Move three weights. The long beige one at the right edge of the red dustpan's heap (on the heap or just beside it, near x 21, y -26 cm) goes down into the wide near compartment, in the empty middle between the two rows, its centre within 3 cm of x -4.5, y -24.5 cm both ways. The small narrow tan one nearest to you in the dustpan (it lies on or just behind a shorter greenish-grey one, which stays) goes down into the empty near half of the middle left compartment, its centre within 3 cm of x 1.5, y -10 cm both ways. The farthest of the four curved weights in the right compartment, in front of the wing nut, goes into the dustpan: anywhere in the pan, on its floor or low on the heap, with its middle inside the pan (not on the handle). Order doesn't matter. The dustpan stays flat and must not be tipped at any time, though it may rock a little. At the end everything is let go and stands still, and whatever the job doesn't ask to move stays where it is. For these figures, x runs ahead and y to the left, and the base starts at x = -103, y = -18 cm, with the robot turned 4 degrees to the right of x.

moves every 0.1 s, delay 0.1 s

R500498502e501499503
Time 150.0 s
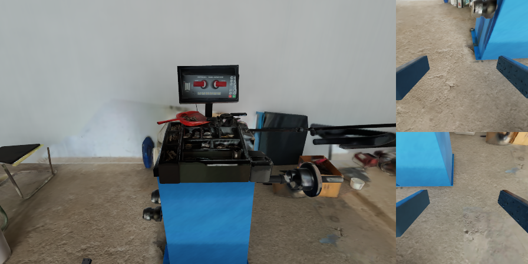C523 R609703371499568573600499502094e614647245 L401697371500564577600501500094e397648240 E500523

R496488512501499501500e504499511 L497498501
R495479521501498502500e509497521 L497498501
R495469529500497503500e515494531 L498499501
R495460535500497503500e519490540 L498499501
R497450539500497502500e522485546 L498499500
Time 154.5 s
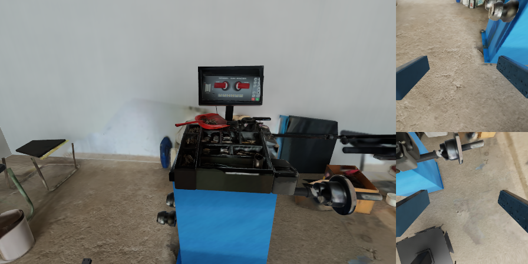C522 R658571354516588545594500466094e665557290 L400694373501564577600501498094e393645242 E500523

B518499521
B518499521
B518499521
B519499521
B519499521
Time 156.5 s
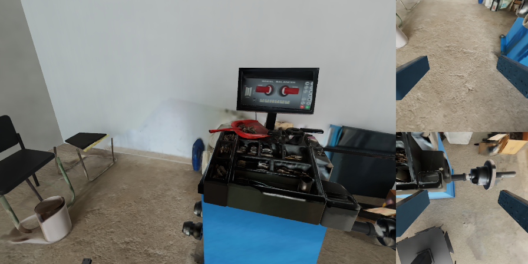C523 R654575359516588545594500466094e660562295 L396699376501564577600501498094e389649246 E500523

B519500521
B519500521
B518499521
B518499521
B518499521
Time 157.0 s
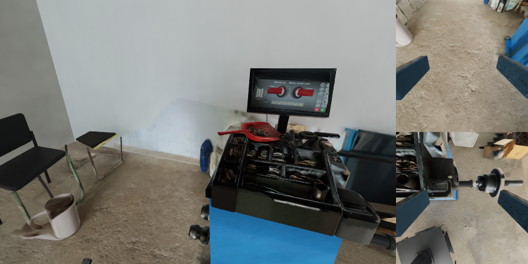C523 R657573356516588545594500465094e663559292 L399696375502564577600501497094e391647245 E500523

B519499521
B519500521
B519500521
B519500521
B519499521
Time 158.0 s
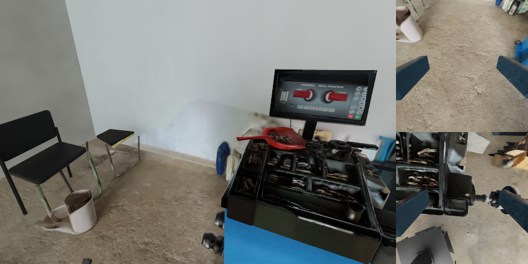C523 R656573363516588545594500467094e663560299 L398697378500564577600501499094e392647248 E500523

B518499521
B518499520
B518500521
B519500521
B519500521
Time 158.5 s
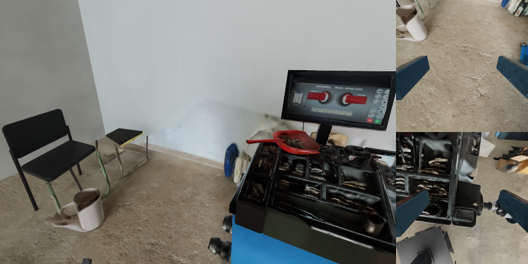C522 R660572357516588545594500466094e667559293 L402695376501564577600501498094e395646245 E500523

B519499521
B519499521
B519499521
B519499521
B519499521
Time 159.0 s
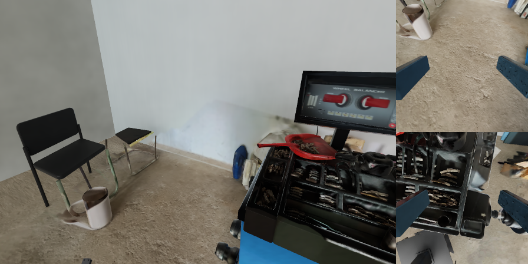C523 R659573357516588545594500467094e666560294 L400696374501564577600501499094e395647243 E500523

B519499521
B519499521
B519499521
B519499521
B519499521
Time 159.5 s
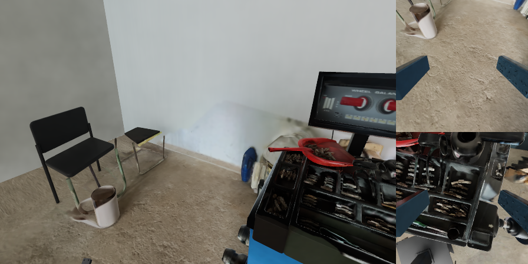C523 R656574355516588545594500465094e662561291 L398697376502564577600501497094e390648246 E500523

B519499520
B519499521
B518499521
B518499521
B518499521
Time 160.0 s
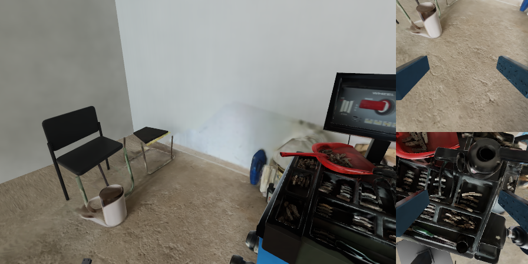C522 R653570358515588545594500467094e660557294 L394693372500564577600501499094e390644242 E500523

B519499521
B519499521
B519499521
B519499521
B519499521
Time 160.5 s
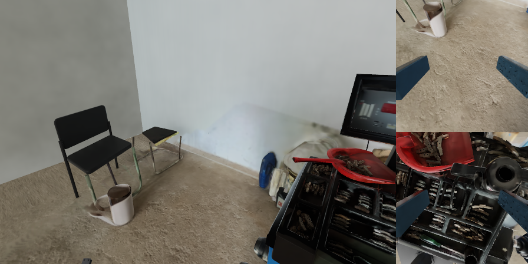C522 R661575354516588545594500466094e668562290 L403698373501564577600501498094e396649243 E500523

B519499521
B519499521
B514500515
B509500509
hold
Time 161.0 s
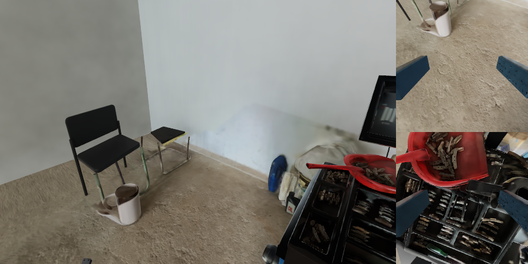C522 R660573357516588545594500466094e667560292 L401696375501564577600501498094e395647244 E500523

hold
hold
hold
hold
E228530
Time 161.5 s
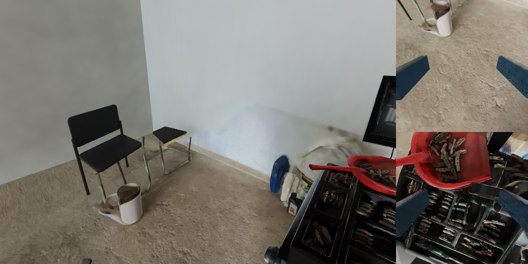C522 R660573355516588545594500465094e667560291 L402696374502564577600501497094e395647244 E495523

E228530
E274511
E344501
E416500
E478500
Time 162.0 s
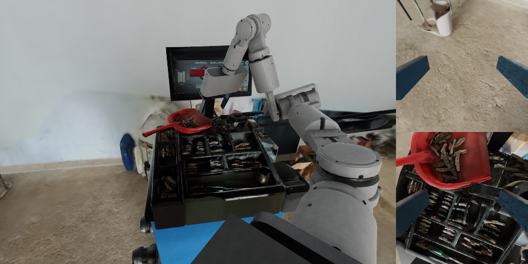C528 R512575435476588541587500549094e565562399 L330698251442564551567501575094e425649161 E450529

hold
hold
R494502506499501501500e496501500
R478508520499501503500e487505499
R463517535499502503500e477510498
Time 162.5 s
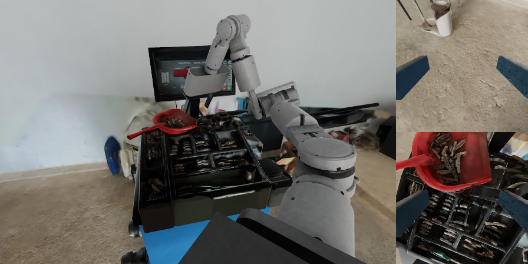C528 R495570433470587539582503557094e552558397 L336693229438564545559501580094e438644148 E446529

R459528544499503501500e471512496
R462537545500503499500e470514495
R473538538501503497500e475513495
R485527523501501497500e485508496
R494511509e494503498
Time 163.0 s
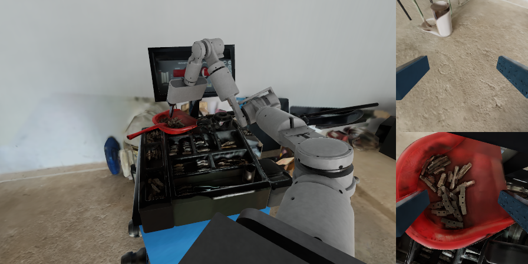C528 R478586452473588540585502553094e540563396 L336693228438564545559501581094e438644148 E446529

R499502501
hold
hold
hold
R501502500499500502460
R501505500498499505460
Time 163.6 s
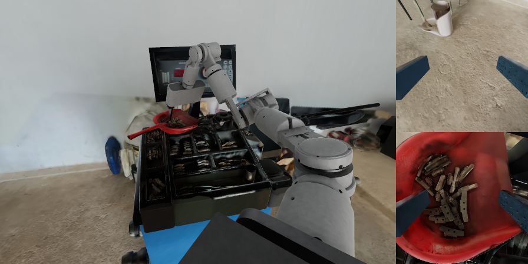C528 R477588453473588540585502553083e540565396 L336693228438564545559501581094e438644148 E446529

R501505501498498505460
R502506501498498505460
R502506501498499504464
R502506501498499503477
R500505500499499502490
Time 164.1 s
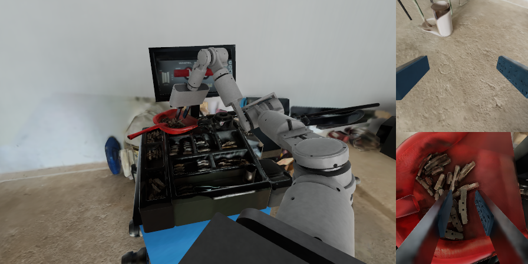C528 R478591454465587536583510555027e545568396 L336693228438564545559501581094e438644148 E446529

R501505500499500502500
R501506500
R501506500
R500506500
R500505500
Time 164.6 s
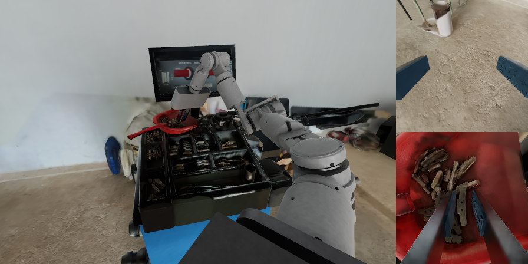C528 R478594454463586535582513555021e547570397 L336693228438564545559501581094e438644148 E446529

R500505500
R500504500
R500503500
R500502500
R500501500500500500479
